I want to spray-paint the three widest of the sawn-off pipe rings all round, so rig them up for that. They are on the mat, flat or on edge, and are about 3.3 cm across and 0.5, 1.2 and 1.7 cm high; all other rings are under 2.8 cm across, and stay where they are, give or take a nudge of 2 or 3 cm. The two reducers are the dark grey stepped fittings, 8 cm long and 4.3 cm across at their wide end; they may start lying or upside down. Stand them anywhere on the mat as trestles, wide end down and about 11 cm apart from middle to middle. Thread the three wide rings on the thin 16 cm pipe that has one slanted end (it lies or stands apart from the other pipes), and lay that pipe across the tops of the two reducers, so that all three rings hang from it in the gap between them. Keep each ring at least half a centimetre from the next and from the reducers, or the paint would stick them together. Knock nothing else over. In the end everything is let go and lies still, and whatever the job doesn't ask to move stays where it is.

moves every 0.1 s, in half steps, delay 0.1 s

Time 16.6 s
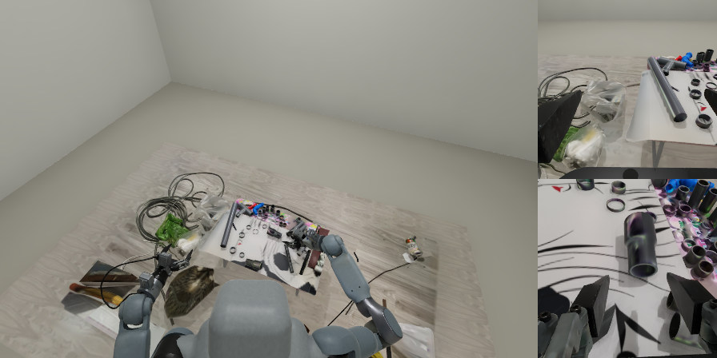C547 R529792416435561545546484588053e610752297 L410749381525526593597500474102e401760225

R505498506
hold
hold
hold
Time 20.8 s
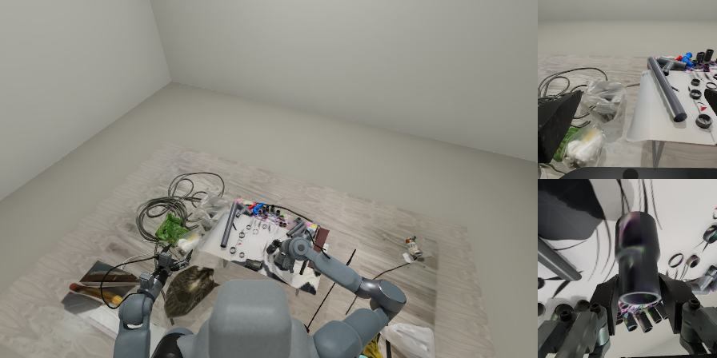C547 R515784400472582550408463510034e613731317 L410749381525526593597500474102e401760225

R488486461530452459490
R488490461527458463490
R491494471520468474490
R494500477512478481490
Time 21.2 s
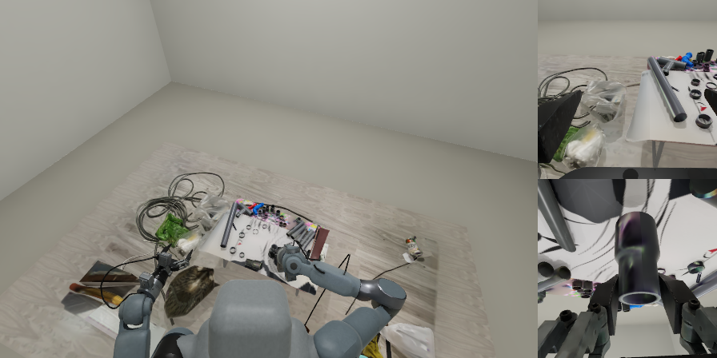C547 R513782393478578559404493474034e614729318 L410749381525526593597500474102e401760225

R499512490505490489490
R497522494
R500522498e504490502
R500516498e504486504
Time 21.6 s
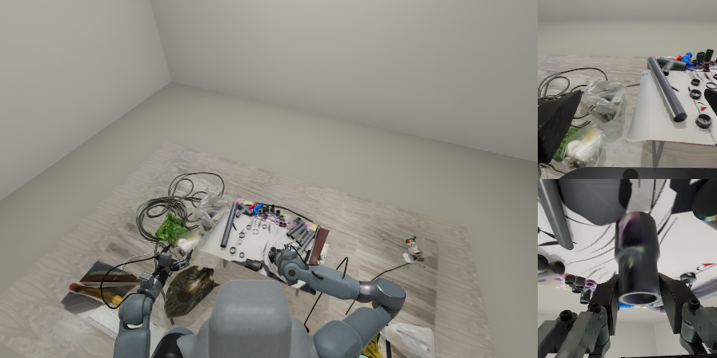C547 R512784391478577560406500467034e614729318 L410749381525526593597500474102e401760225

R504504502
hold
hold
hold
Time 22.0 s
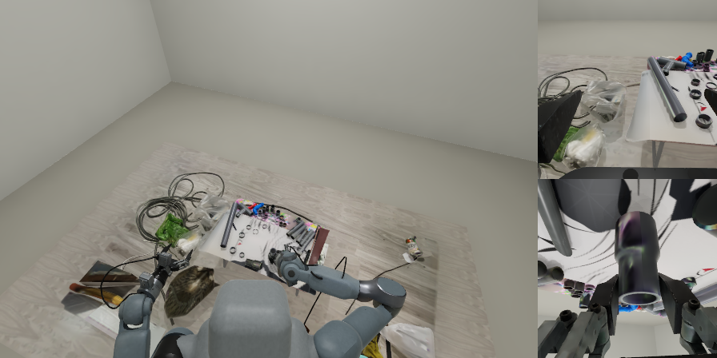C547 R512786391479577560406500467034e614728318 L410749381525526593597500474102e401760225

hold
R502502498502498498490
R502506496
R499516494
R500522496
R500524498
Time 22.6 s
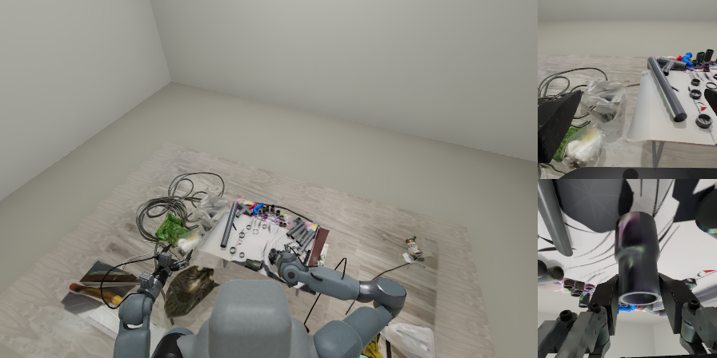C547 R512787391479576561406501466034e614728318 L410749381525526593597500474102e401760225

R500522498
R500516496
R500510496e499492506
R500506498500500500518e499490508
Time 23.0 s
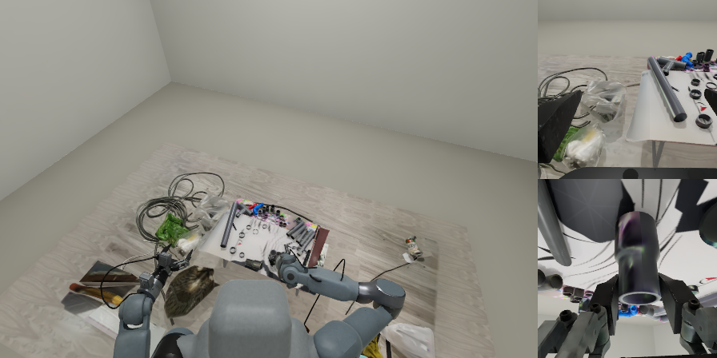C547 R512790391479577561406501466034e614729317 L410749381525526593597500474102e401760225

R500502502500500498518
R500502500500500498516
R500500500500500500506
hold
